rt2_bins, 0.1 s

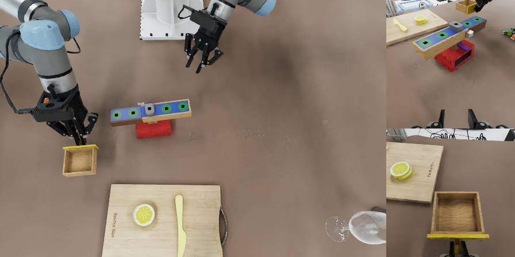R 577 -272 100, 50 3 -87, 5 -100 0, 13. L 317 64 88, 54 -42 -73, -61 -79 0, 38. Camera 848 10 803, -39 5 -92, 5 100 4

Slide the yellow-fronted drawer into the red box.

0 128 128 128 128 128 128 255 128 128 128 128 128 128 146
